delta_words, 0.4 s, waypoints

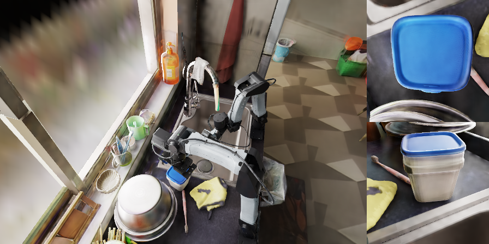R 93 898 614, -61 20 -76, -78 1 63, 98. L -24 802 473, -5 99 16, 82 13 -56, 98. Camera 982, 0 74 68, 100 0 0

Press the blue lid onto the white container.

done
